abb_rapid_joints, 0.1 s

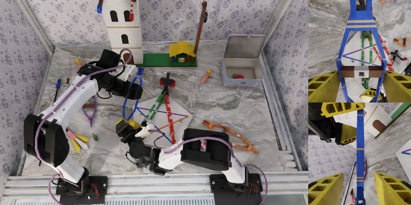R joints 79 119 51 63 56 60, 223 124 130, 92 39 -5, 18 -53 -83, 49. L joints -24 94 80 -52 24 -3, 327 96 174, 19 -52 -84, -45 -80 39, 63. Camera -152 2 953, 49 1 -87, -1 -100 -2
T_ROB_R: MoveAbsJ [78.8,118.6,50.8,63.0,56.2,60.1], vmax, fine, tool0;
T_ROB_R: g_MoveTo 48.6;
T_ROB_L: MoveAbsJ [-24.1,94.2,80.4,-52.3,24.0,-3.4], vmax, fine, tool0;
T_ROB_L: g_MoveTo 62.8;

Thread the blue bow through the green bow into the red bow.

T_ROB_R: MoveAbsJ [78.8,118.7,50.8,63.4,56.2,59.5], vmax, fine, tool0;
T_ROB_R: g_MoveTo 5.4;
T_ROB_L: MoveAbsJ [-24.1,94.2,80.4,-52.2,23.9,-3.4], vmax, fine, tool0;
T_ROB_L: g_MoveTo 22.3;
